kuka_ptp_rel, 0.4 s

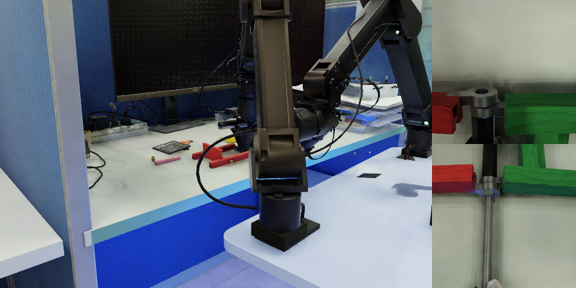R joints 80 127 86 -50 48 89, 186 63 18, 72 -14 -68, -17 -99 3, 5. L joints -42 117 83 -47 -7 -32, 316 41 15, 17 -3 -99, -16 -99 0, 11. Camera -294 702 267, 71 -65 -26, -68 -74 0

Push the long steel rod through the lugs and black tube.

R: PTP_REL {A1 -1.17, A2 -0.30, A3 -0.39, A4 1.41, A5 0.01, A6 -1.76}
R: GRIP(0.0)
L: GRIP(0.0)
